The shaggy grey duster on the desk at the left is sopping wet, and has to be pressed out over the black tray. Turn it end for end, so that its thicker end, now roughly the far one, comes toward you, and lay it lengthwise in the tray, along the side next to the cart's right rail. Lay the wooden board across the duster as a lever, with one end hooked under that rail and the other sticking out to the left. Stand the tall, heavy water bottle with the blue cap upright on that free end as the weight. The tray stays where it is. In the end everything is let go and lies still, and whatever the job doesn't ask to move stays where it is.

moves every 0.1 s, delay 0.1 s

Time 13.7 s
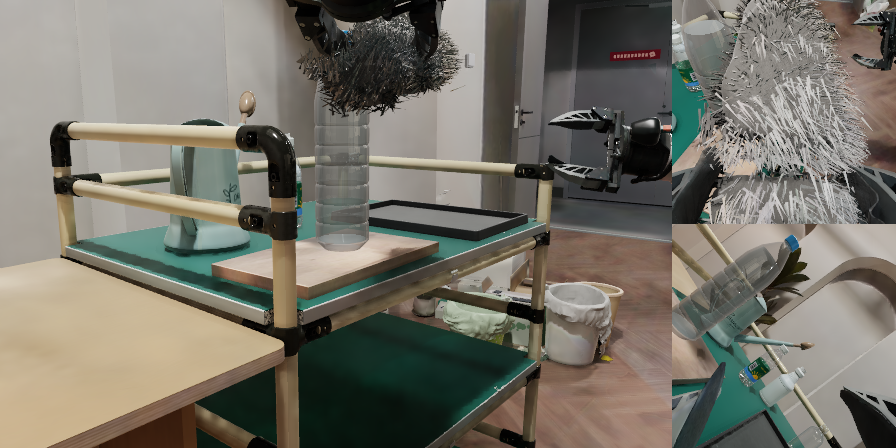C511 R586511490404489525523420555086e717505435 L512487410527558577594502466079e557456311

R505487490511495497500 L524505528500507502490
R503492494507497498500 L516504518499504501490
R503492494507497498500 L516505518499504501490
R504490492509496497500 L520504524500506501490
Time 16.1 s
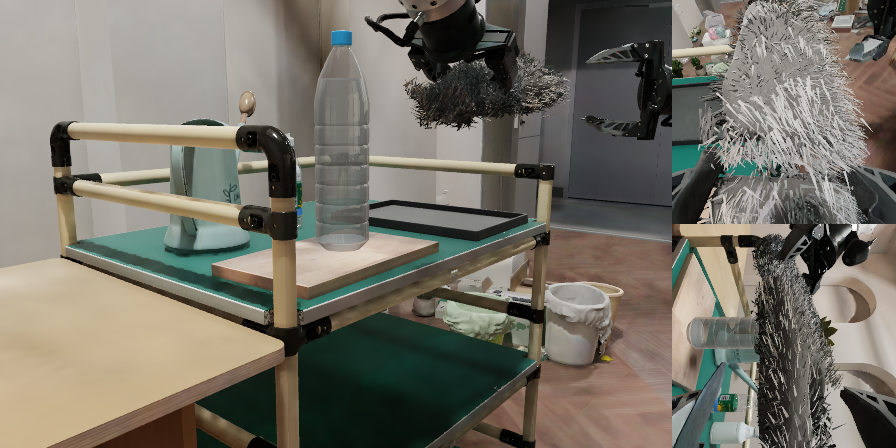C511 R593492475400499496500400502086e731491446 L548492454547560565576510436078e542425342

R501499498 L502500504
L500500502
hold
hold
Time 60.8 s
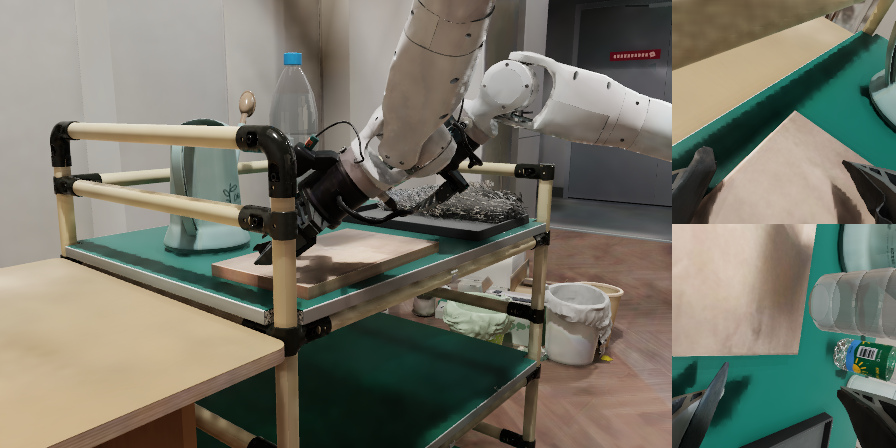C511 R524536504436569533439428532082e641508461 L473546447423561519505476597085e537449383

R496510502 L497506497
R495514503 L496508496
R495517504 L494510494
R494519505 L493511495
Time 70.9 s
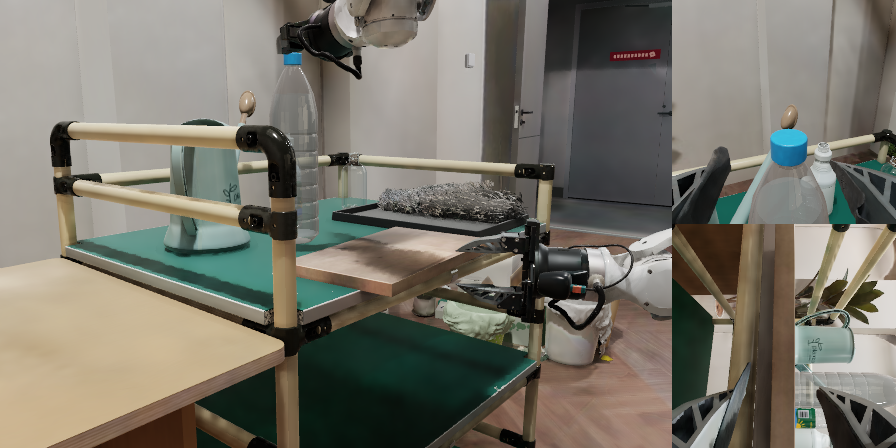C511 R541555455403501526499400501053e676520432 L484475504453517586588500548066e544422388

R483501506500499501495 L492506518500500500495
R486500506 L494505515
R489500505 L495504513500500500495
R492501505 L496504511500500500495
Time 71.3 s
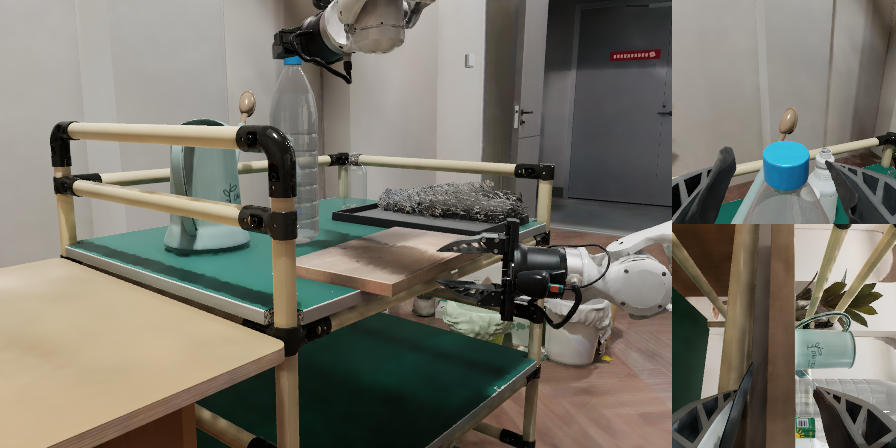C511 R535555456403500525500400500049e670520434 L481477511453517586588500548060e545427394

R493501504 L497504508
R494500504 L498504507
R494500504 L498503507
R495500504 L498503507
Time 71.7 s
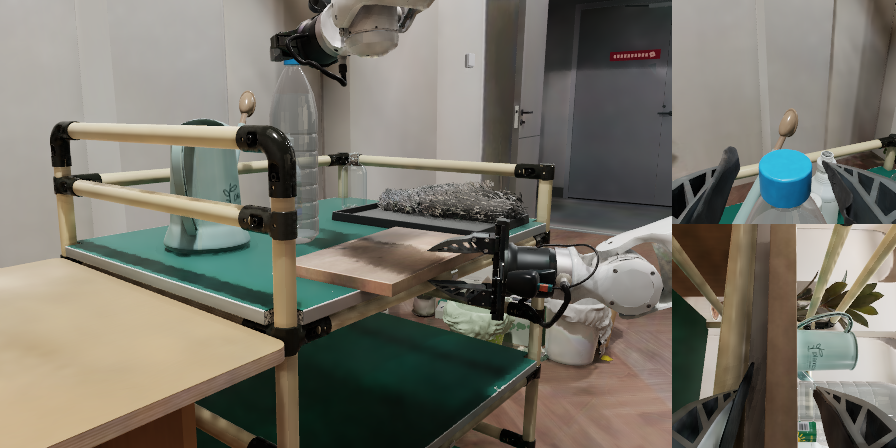C511 R532555457403500524500400500049e666520435 L479477514453517586588500548056e545430397

R495500503 L498503507
R496500503 L499503505
R498500502 L500503502
R500501502 L501502501
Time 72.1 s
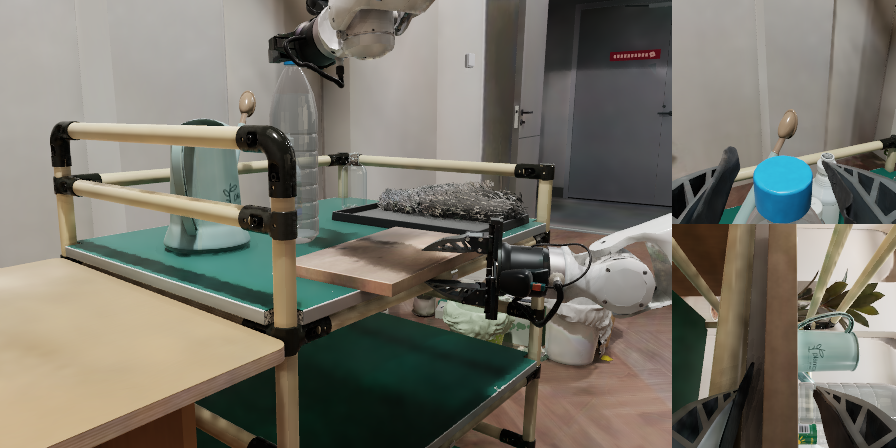C511 R530555457403500525500400500049e664520435 L478478516453517586588500548056e546432399

R501501502 L501502501
hold
hold
hold
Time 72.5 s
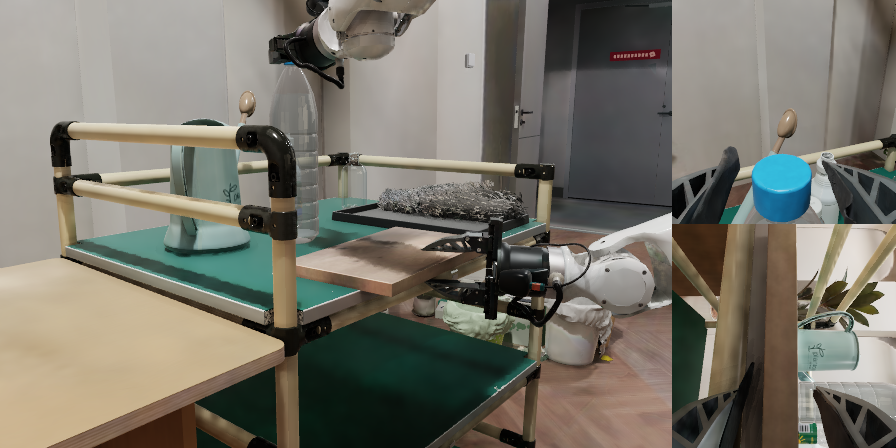C511 R530555458403500525500400500049e664520435 L478478516453517586588500548056e546432399

hold
R500500500500500499460 L500500500500500500460
R500501500500500499460 L500500500500500500460
R501500500500500500466 L500500500500500500460
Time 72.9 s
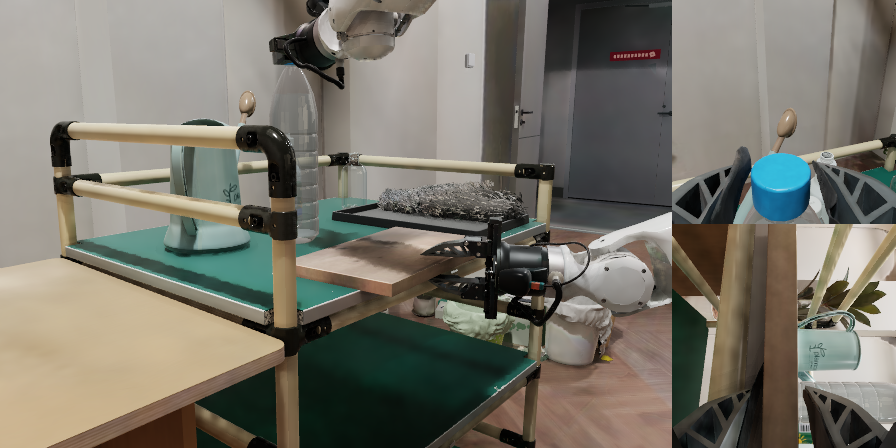C511 R530555458403500525500400501026e664520435 L478478516453517586588500548036e546432399

R501501500500500500483 L500500500500500500471
R500501500500500500483 L500500500500500500474
R500501500500500500483 L500500500500500500475
L500500500500500500475
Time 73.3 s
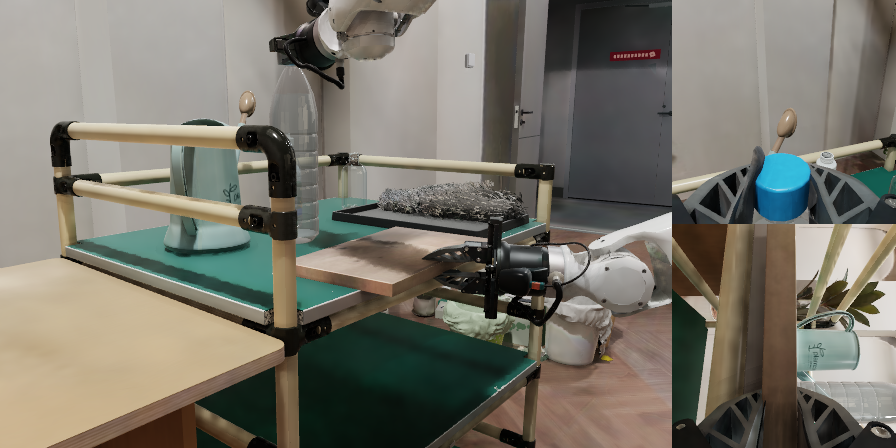C511 R530555458403500525500400501018e665520435 L478478516453517586588500548025e546432399

L500500500500500500476
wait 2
R500498501 L500498500
R500495501 L500497500
R501488503 L500493500
R501482504 L500489500
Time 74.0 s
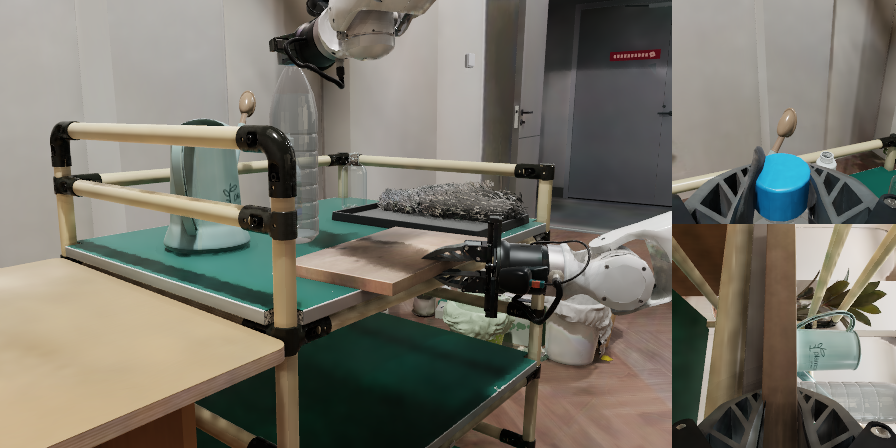C511 R530554458403501525499400501018e665520435 L479478516453518586588500548025e546432399

R500477505 L499485500
R498472505 L498482500
R497472504501500504490 L498481501
R497475502501500504490 L497479501
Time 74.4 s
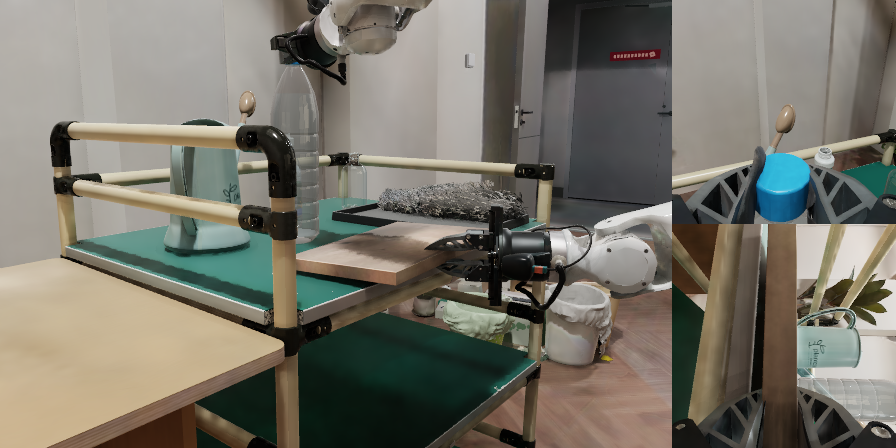C511 R531550460403504525497400502018e668520435 L479478516453520586588500548024e546431399

R497483501501500503490 L497479501503500502490
R497486501501500503490 L496479501503500502490
R497486501501500503490 L495479501503499502490
R497486501501500503490 L495479502503499502490
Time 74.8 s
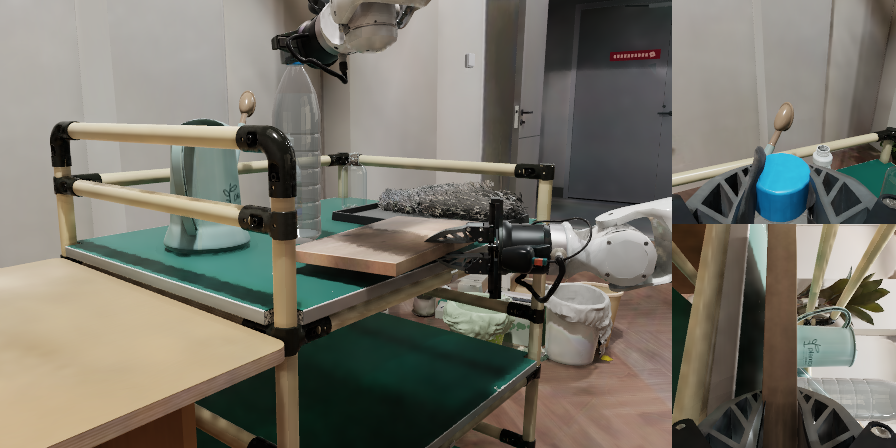C511 R531549460403504525497400502018e669520435 L480478516454521586588500547024e546430398

R497486501502500504490 L496479502504500503490
R497487501502500503490 L496479502504500503490
R497490501 L496482501503499502490
R498493500 L496488500
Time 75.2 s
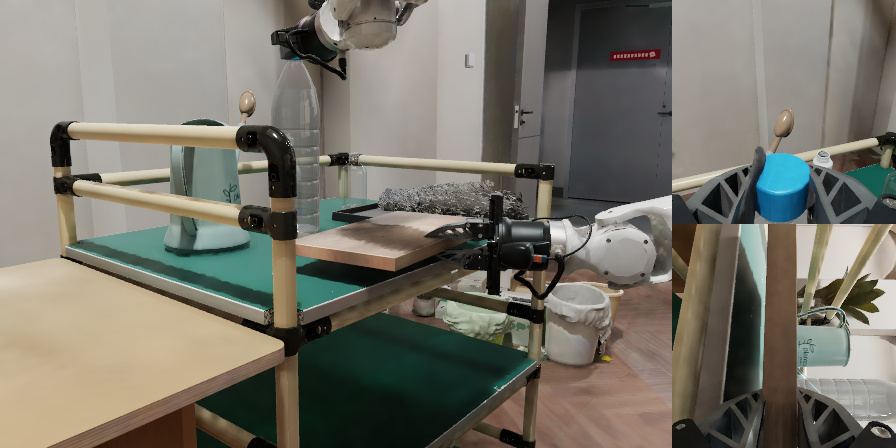C511 R531547460403502525498400501018e669520436 L479475516453519586588500547024e546430398

R499496500 L498494501
R499498499 L500497501
hold
hold
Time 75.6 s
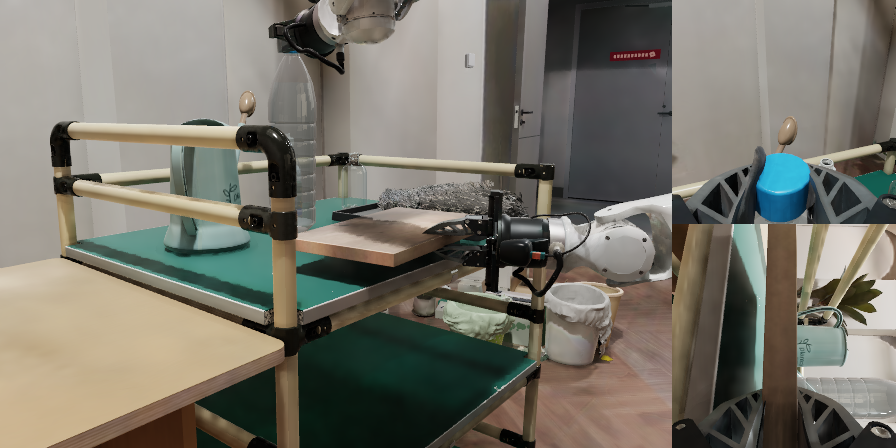C511 R530545460403501525499400500018e669520436 L478473516453518586588500548024e546429398

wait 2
R502495504499500501490
R504490509498501502490
R509481521496502503490
R512475528495503503490
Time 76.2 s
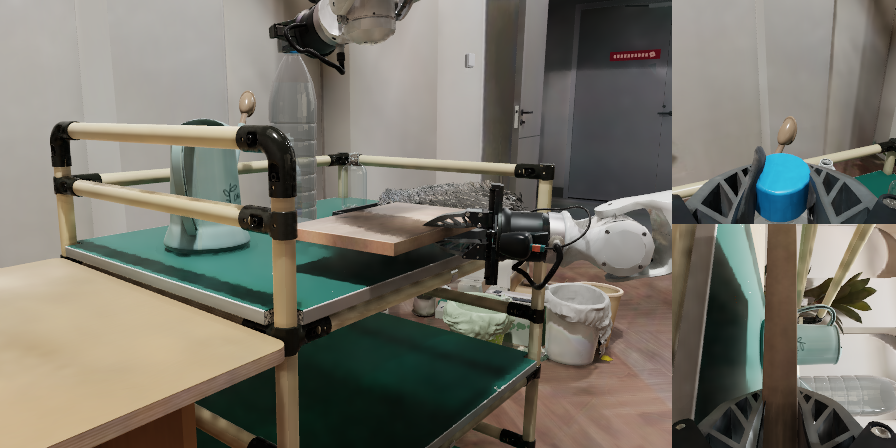C511 R531542462403499525502400502018e670520436 L479473516453518586588500548024e546429398

R515470537495504504490
R516469540495504504490
R516478540496503503490
R514483536497502503490
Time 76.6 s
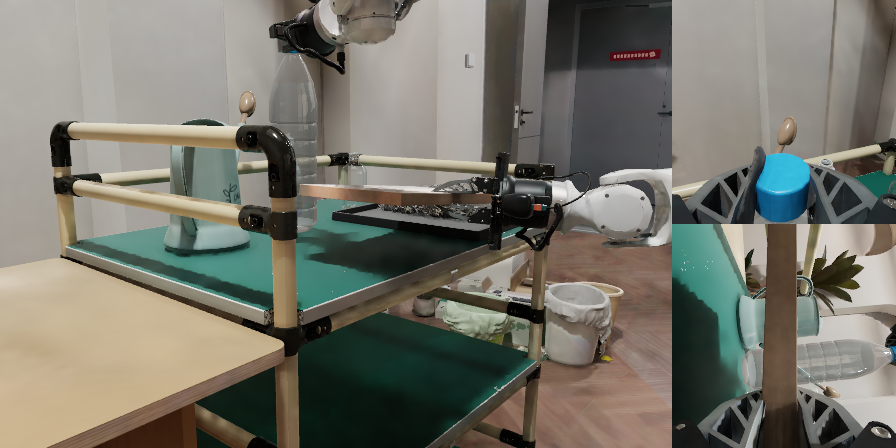C511 R536530476405496530507401510018e675521439 L479473516453518586588500548024e546429398

R512488533497502502490
R512488534498502502490
R512488536498502502490
R512490535498502502490
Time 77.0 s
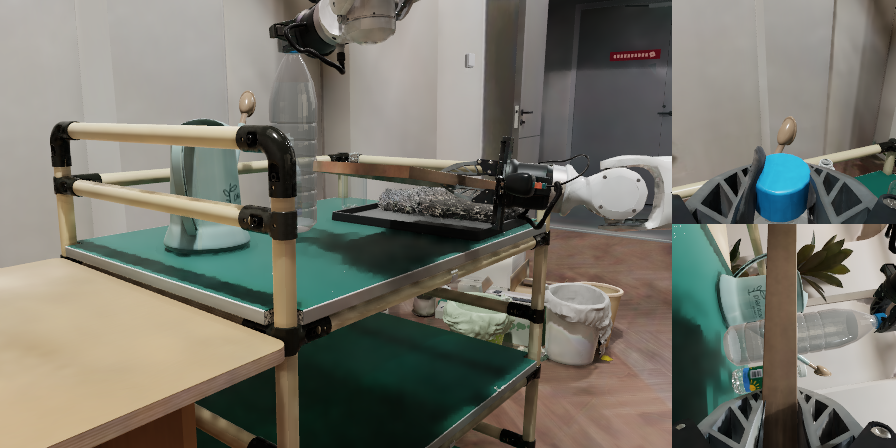C511 R541525489406494532511402514018e678520442 L479473516453518586588500548024e546429398

R514493535
R516497535499501501490
R516499532
R517503531
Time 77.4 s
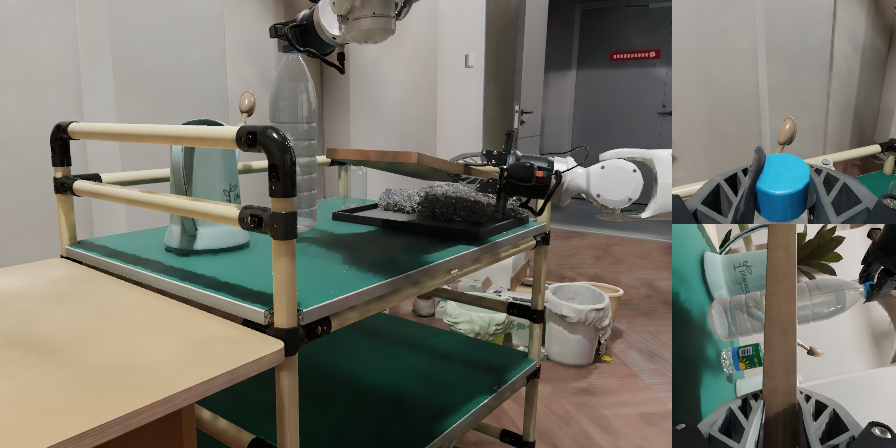C511 R546523502406493534513402516018e680520447 L479473516453518586588500548024e546429398

R518507532
R518507532
R519507532
R519507532
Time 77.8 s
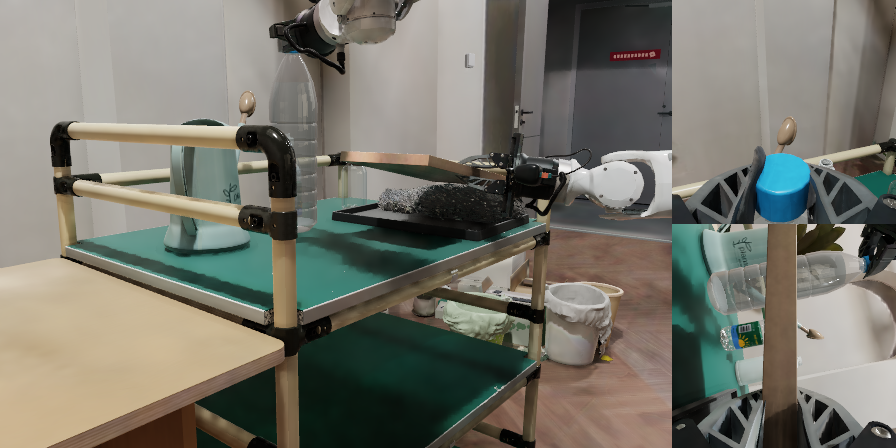C511 R552525512406493534513402516018e682519452 L479473516453518586588500548024e546429398

R518507531
R519506531
R519506532
R517506528
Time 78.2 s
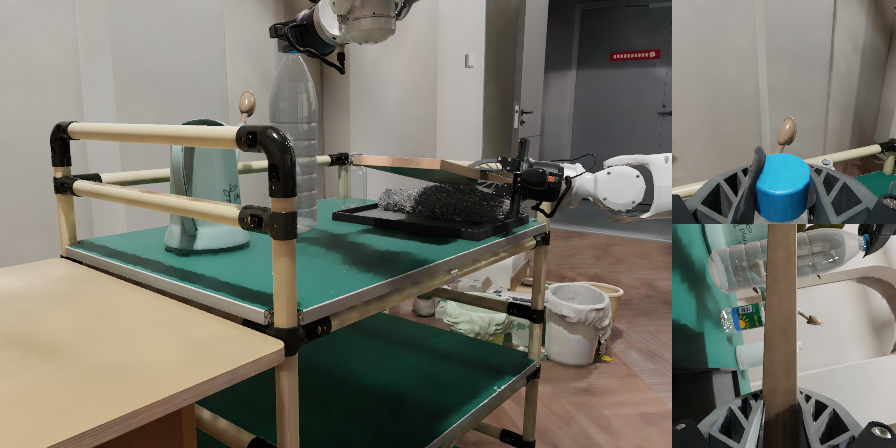C511 R559528523406493533513402516018e684517456 L479473516453518586588500548024e546429398

R514505524
R512504520
R513504522
R509502515
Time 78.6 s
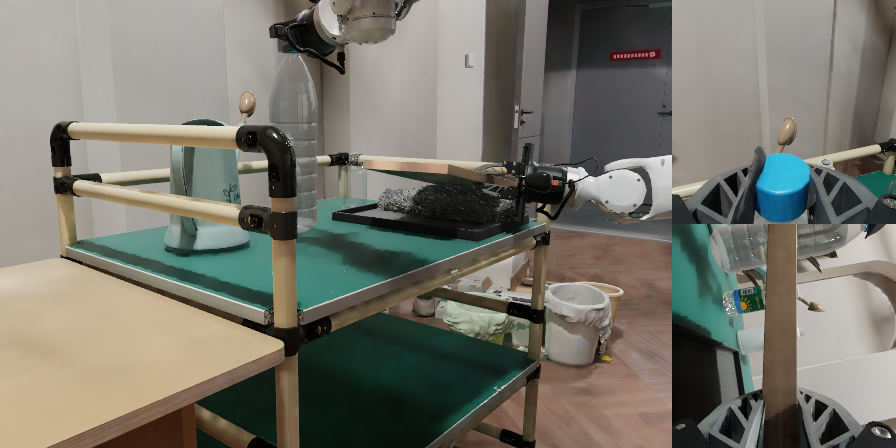C511 R564531531406493533513402516018e685516460 L479473516453518586588500548024e546429398

R507504511502501498490
R506505509503501497490
R506506510503501497490
R504503507
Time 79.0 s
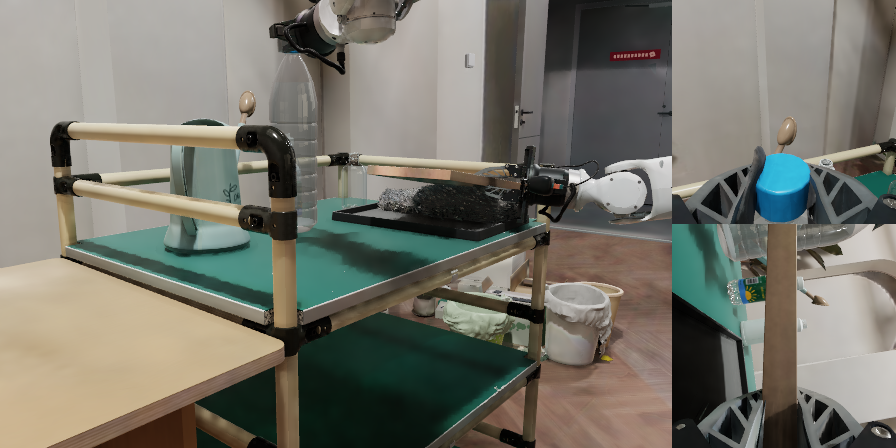C511 R566533534406494534510401513018e685515462 L479473516453518586588500548024e546429398

R503505505503500498490
R502507503504500496490e504497507
R502508503504500496490
R502507502504500496490
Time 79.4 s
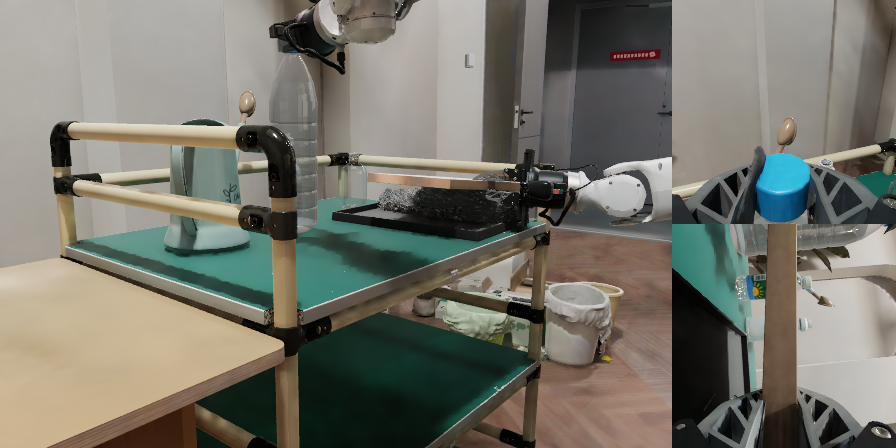C511 R566535535406496534507401508018e685515464 L479473516453518586588500548024e546429398

R502504503502500497490
R503501503
R503500503
R502500503
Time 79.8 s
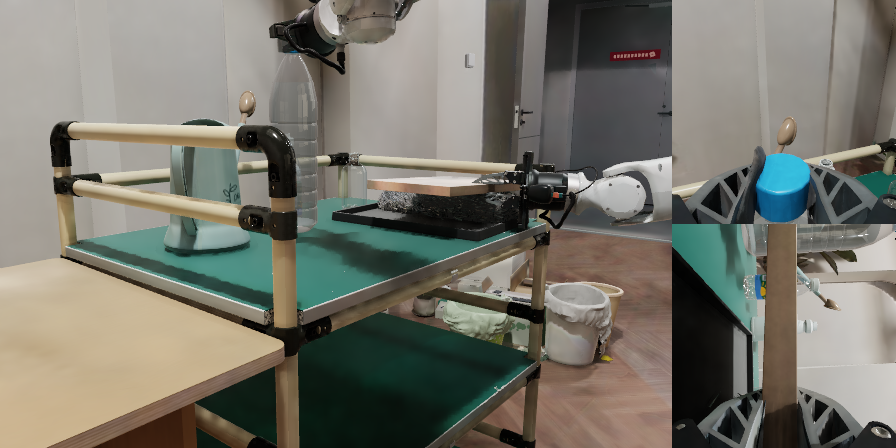C511 R566536534406498533504400505018e686514465 L479473516453518586588500548024e546429398

R503500503
R503500503
R502501503
R502501502
R502500502
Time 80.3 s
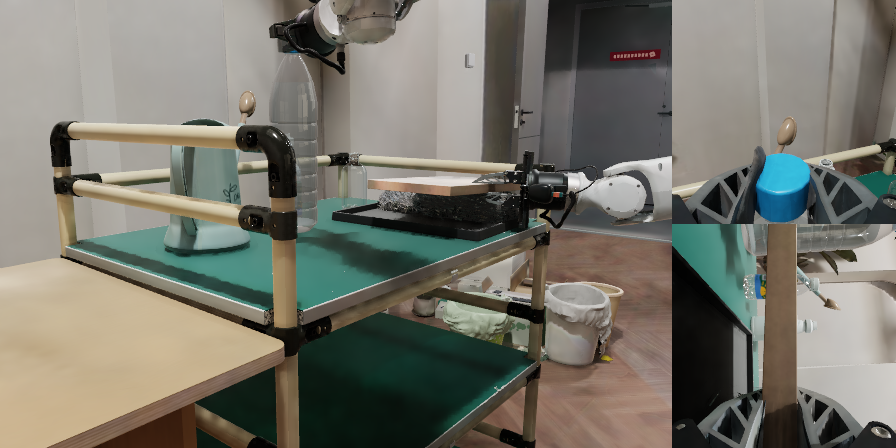C511 R566536535406498533504400505018e686514465 L479473516453518586588500548024e546429398

R501500502
hold
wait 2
R500500500500500501507 L500498500
L500496500
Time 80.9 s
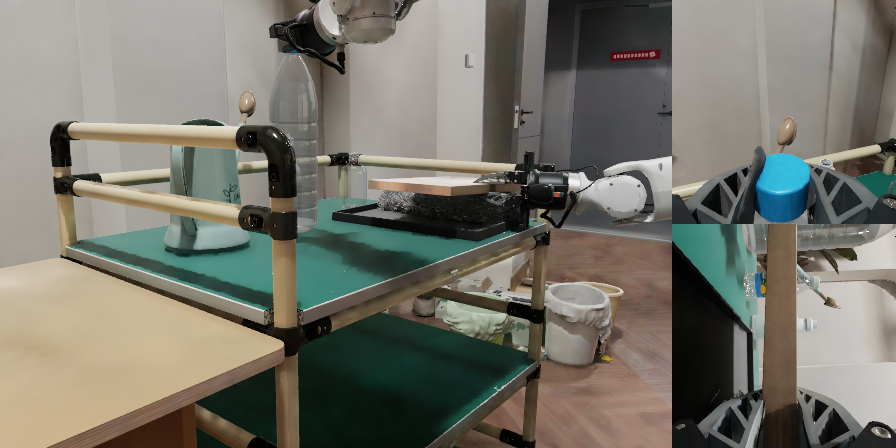C511 R566536535406498533504400505018e686514465 L479473516453518586588500548024e546429398

R499500500500500500514 L501492499
R499500499500500500511 L501490499
R500502499500500499520 L502486499
R500503499500500499514 L502483499
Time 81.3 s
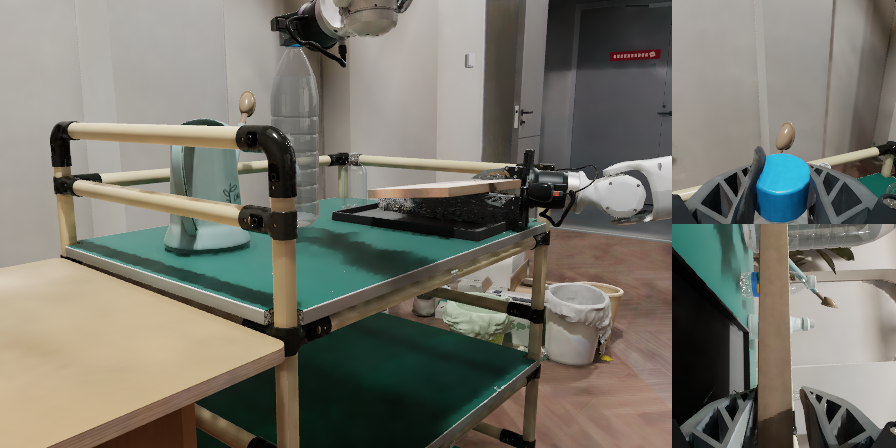C511 R566535536406497534505400505033e686514465 L479470516453518586588500548024e546427397

R501504499499500499522 L505481499
R501504499499500499515 L507480500
R500504499500500500508 L511481501
R500502499 L515480502
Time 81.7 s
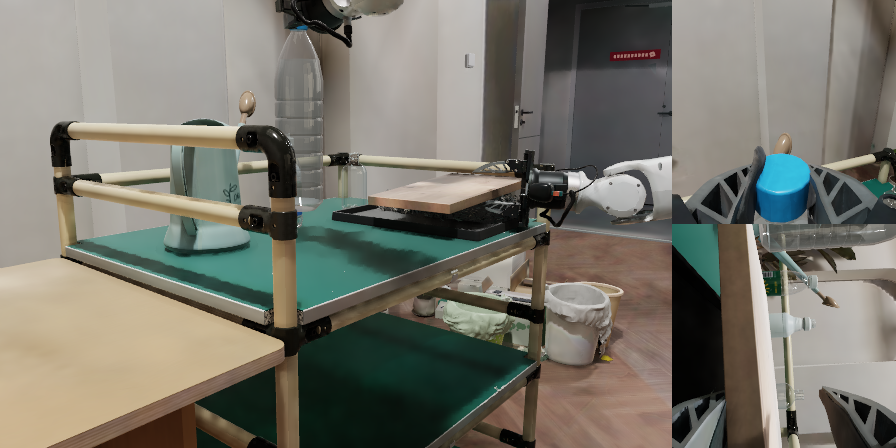C511 R566536535406498534504400505057e686514465 L482463516452518586588500548024e548422396

R503502498 L519482503
R506501497 L522483504
R515501495 L526487506
R522501494 L530490507
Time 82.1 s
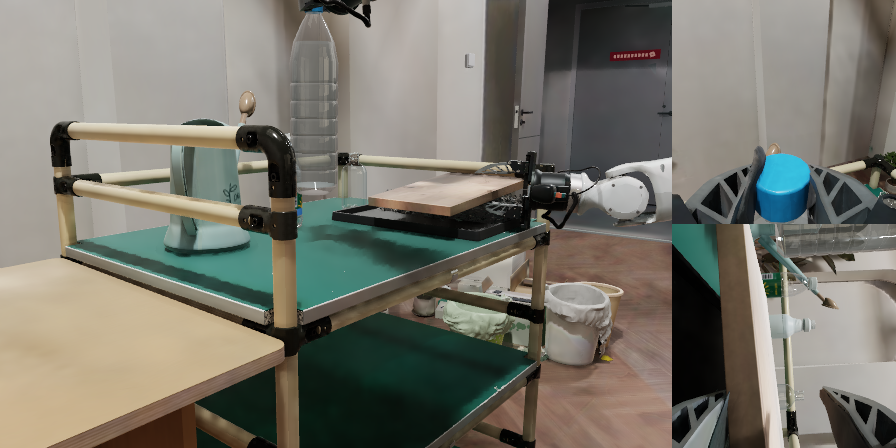C511 R568536534406497533505400505058e688514464 L489455517452518586587500549024e550416394

R529501492 L533494508
R532501490 L534495509
R535502489 L533497509
R536503488 L531498509
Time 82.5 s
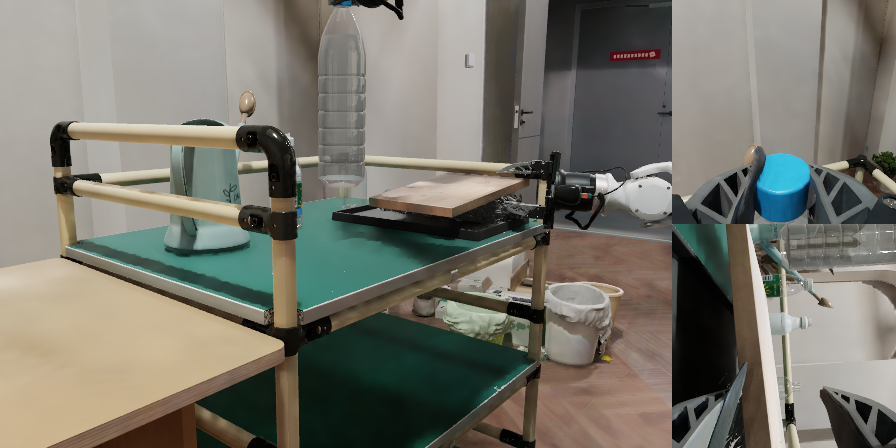C511 R579536530406497534505400505058e697512460 L502453521452518586587500549024e554411395

R528503491 L522499506
R528503491 L523500507e502499502
R532502490 L526500507e503499504
R525504493 L523502507
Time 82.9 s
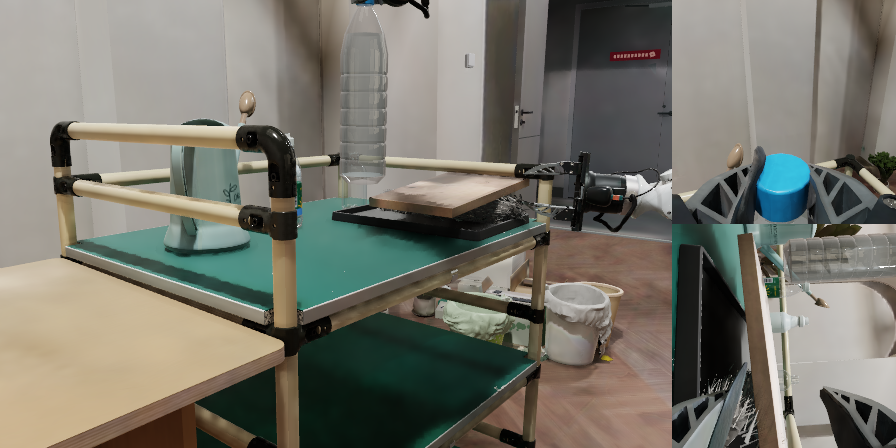C511 R591536526406497534505400505058e707509456 L512452523452517586587500549024e556409397

R517503495 L526505507
R514500496 L527502507
R510501497 L534502510
R504501499 L536503511
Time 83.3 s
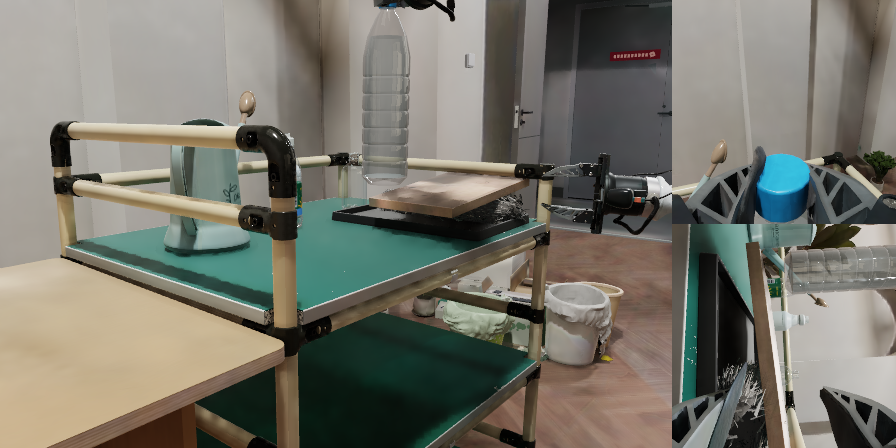C511 R597537524406497534505400505058e712507454 L522453526452518586587500549024e559408399

L520503506
R502500501 L517503505
R502500501 L516502505
R502500501 L517502506
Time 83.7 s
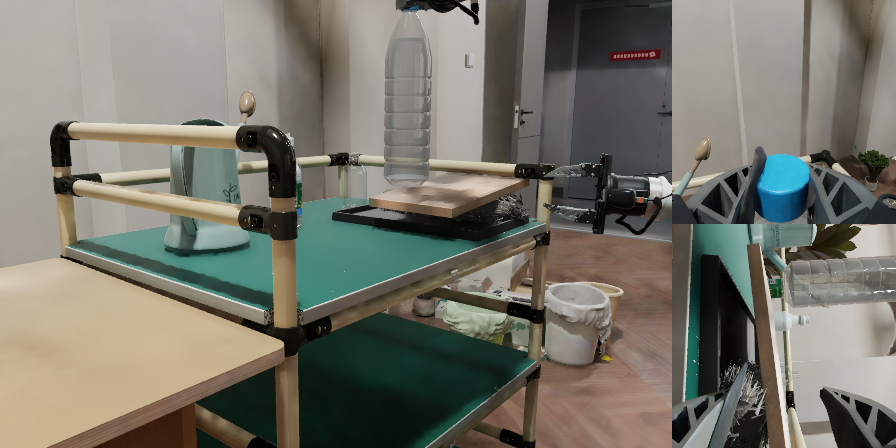C511 R598537524406497534505400505058e713506453 L532454529452518586587500549024e562407403

L515502505
L511502503
L511503503e499503503
L507502502e497504501
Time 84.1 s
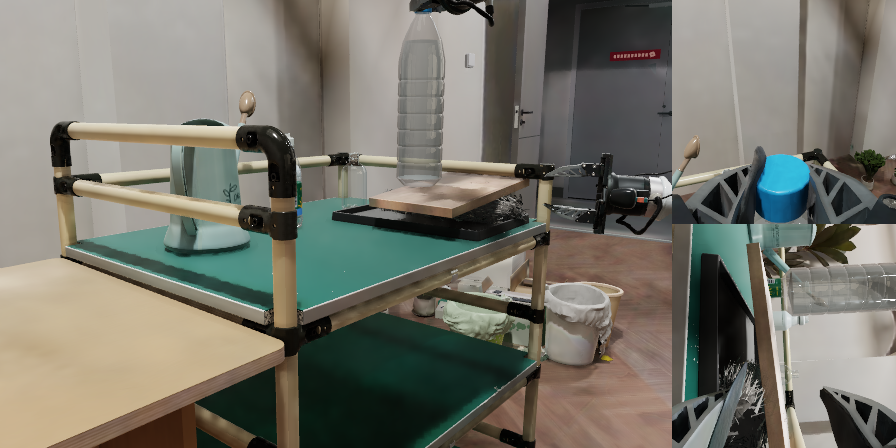C511 R598536524406497534505400505058e713506453 L538454531452518586587500549024e564407405

L504504501
L504506501
L506506502
L506505502
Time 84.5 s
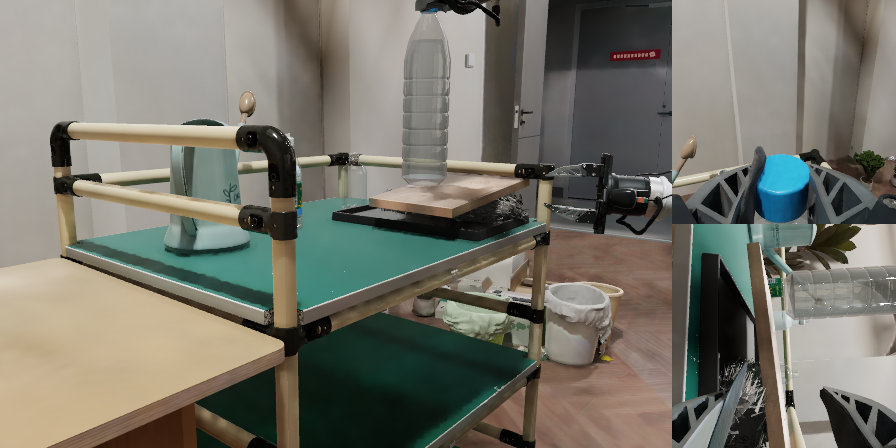C511 R598537524406497534505400505058e713506453 L540454531452517586587500549024e565408406

L504504501
L504505501
L503505501
L501505500
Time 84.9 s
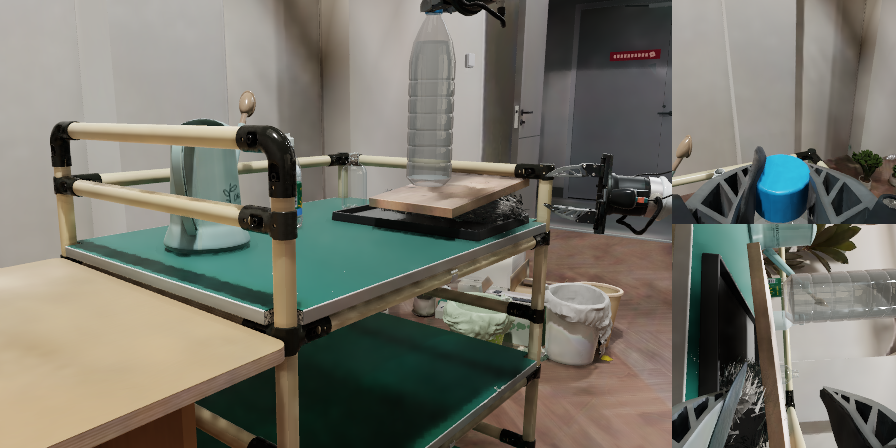C511 R598537524406497534505400505058e713506453 L543454532452517586588500548024e565408407

L499505500
L499504500
L499504500
L498503499
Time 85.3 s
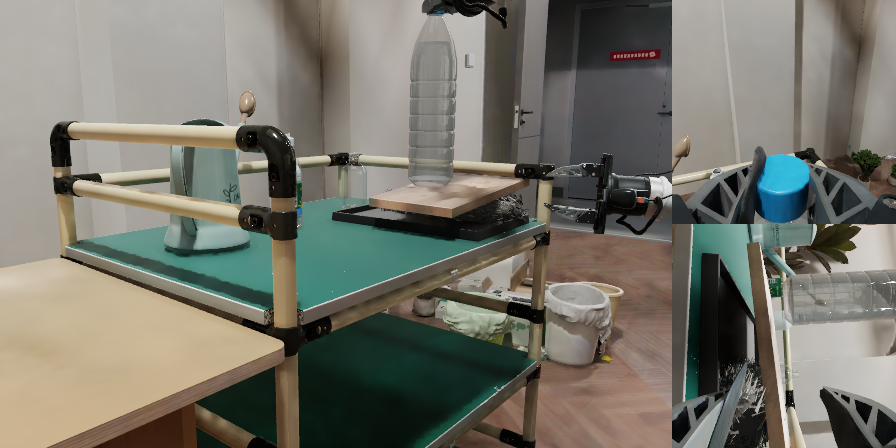C511 R598537524406497534505400505058e713506453 L543455532453518586588500548024e566408407

L498502499
L498501500
hold
hold
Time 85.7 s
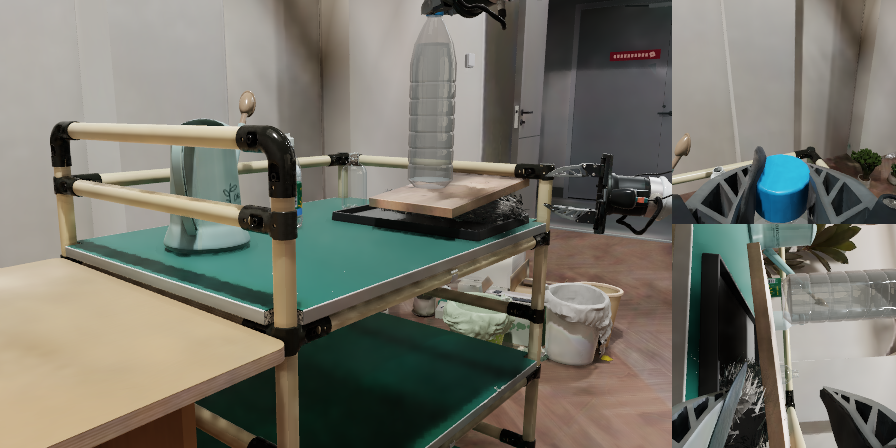C511 R598537524406497534505400505058e713506453 L543456532453518586588500548024e565408407

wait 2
L500501500
L500504500
L500508500
L500511500
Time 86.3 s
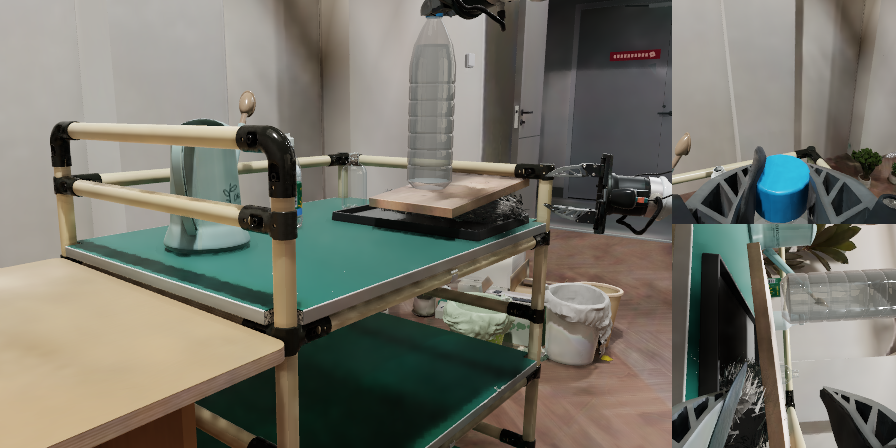C511 R598537524406497534505400505058e713506453 L542456532453518586588500548024e565409407

L500511499
L499511498
L499509497501500499490
L499509496
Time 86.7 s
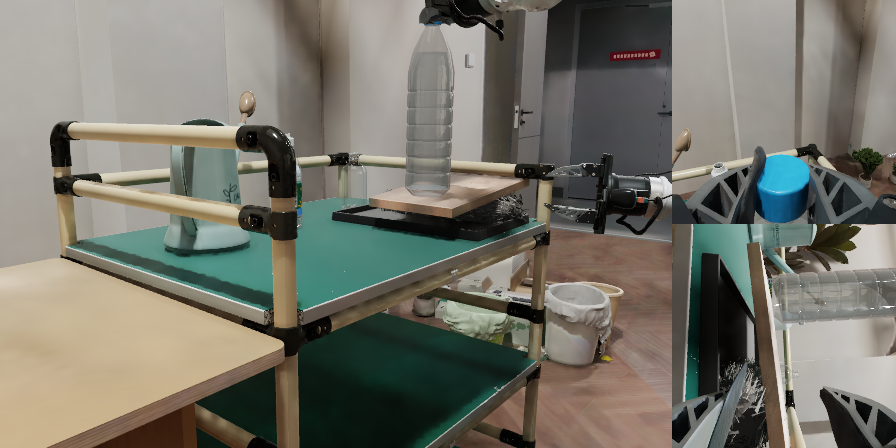C511 R598537524406497534505400505058e713506453 L542460532452517586588500548024e564410408

L498507495501501499490
L497507494501501498490
L496507492501500497490
L497507492501500498490
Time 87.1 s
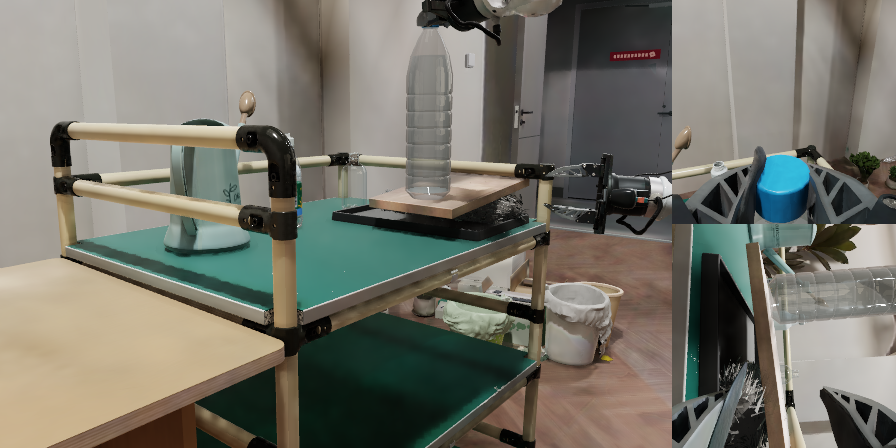C511 R598537524406497534505400505058e713506453 L540461530453516587588497548024e563411407

L498507493501500498490
L498508493501500498490
L499507494
L500507494500501498490
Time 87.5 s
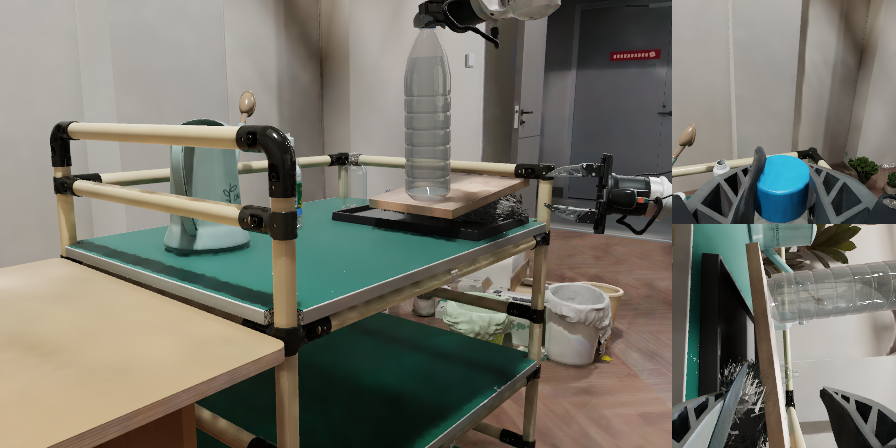C511 R598537524406497534505400505058e713506453 L539461528453514587587494548024e561411405

L499508493501501498490
L499507495
L501507497
L502507498
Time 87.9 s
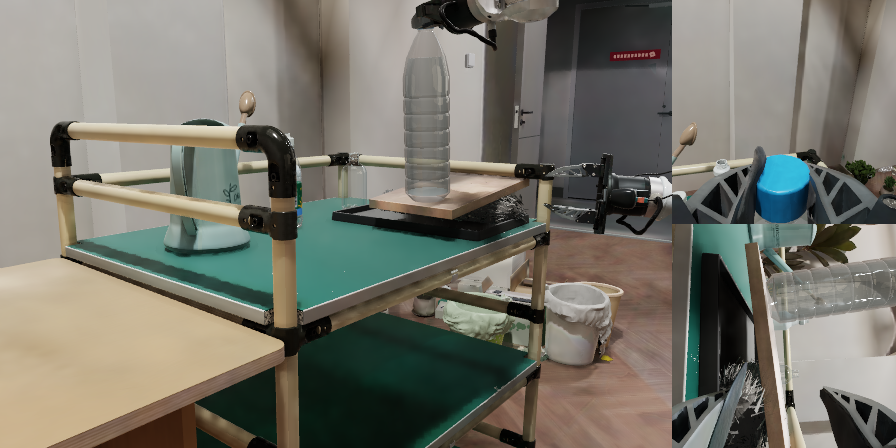C511 R598537524406497534505400505058e713506453 L538461526454513588588492548024e559411403

L502507498
L502507499
L502506499
L502506499
L502506499
L502505499
L501505499
L501504499
L501504499
L501504499
L501504499
L501503500
L501503500
L501503500
L501503500
L501503500
L500503500
L500503500
L500502500
L500502500
L500502500
L500502500
L500502500
L500502500
L500502500
L500502500
L500502500
L500502500499500499507
L500502500
L501502499
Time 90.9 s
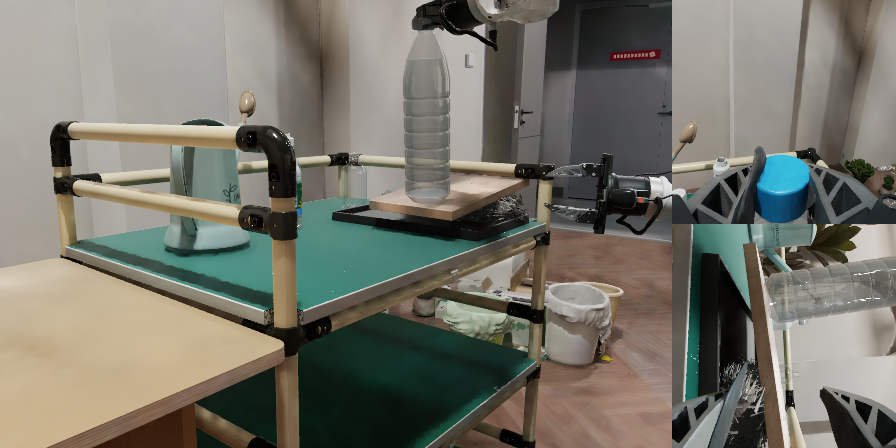C511 R598537524406497534505400505058e713506453 L538462526454514588588491547024e559411403

L501502499
L501502500
L501502500500500500514
L501502499500500500505
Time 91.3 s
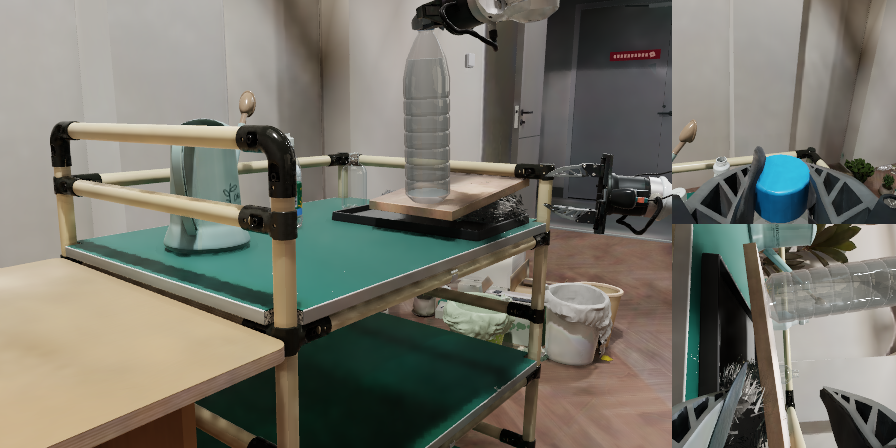C511 R598537524406497534505400505058e713506453 L538462526454514588588491548027e559411403

hold
L499495501
L499495501
L499496501
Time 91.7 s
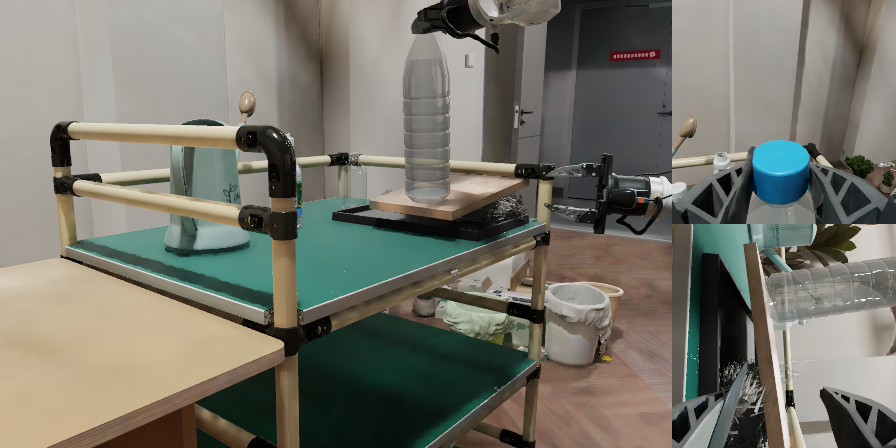C511 R598537524406497534505400505058e713506453 L538464526454515588588491548031e559411403

L499496501
L499496501
L499497501
L499497501
L499497500
L500498500
L500499500500500500509
L500499500500500500509
L500501500500500500506
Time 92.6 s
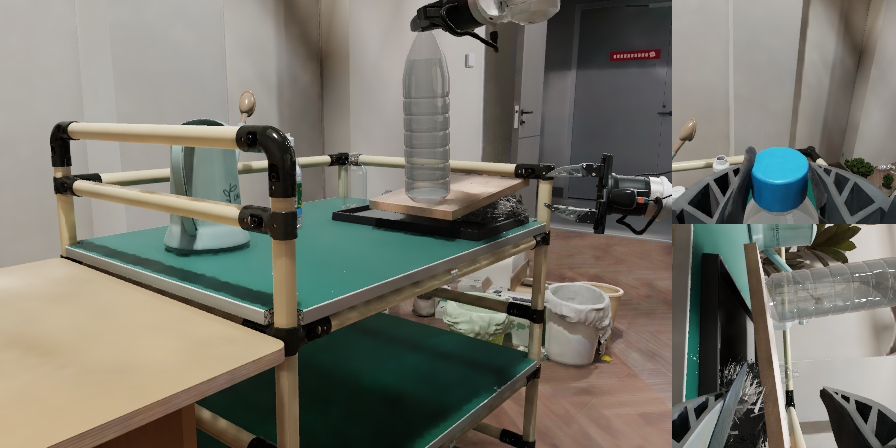C511 R598537524406497534505400505058e713506453 L538463526454514588588491547036e559411403

L500502499
L500503499
L500503499
L500503499499500500509
L500502500499500500509
L500501500500500500506
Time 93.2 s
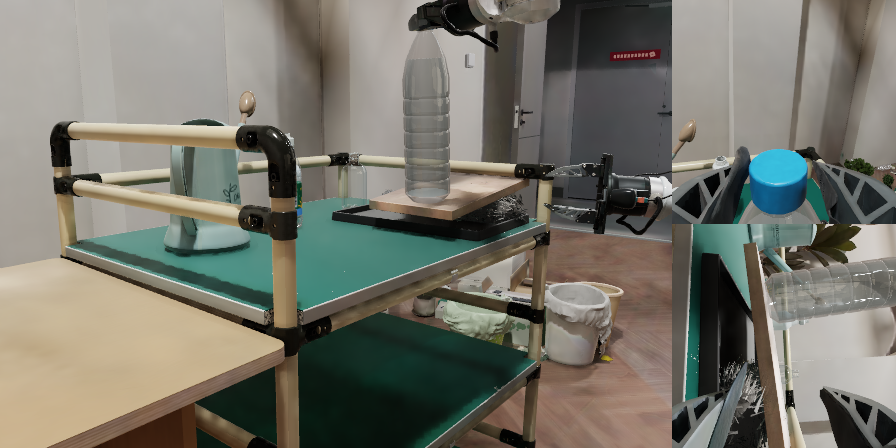C511 R598537524406497534505400505058e713506453 L538463526454514588588491547045e559411403

hold
hold
hold
L500500499500500500512
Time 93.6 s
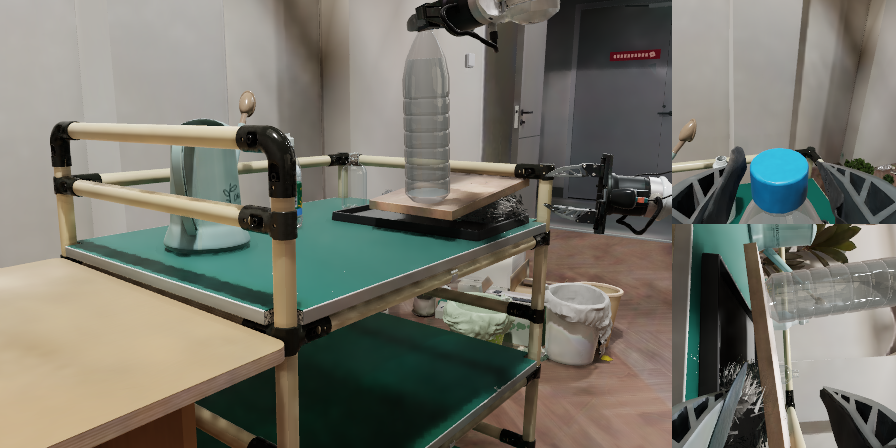C511 R598537524406497534505400505058e713506453 L538463526454514588588491547048e559411403

L501500498500500500512
L503498493500500500516
L505495488500500500511
L510493480500500500513
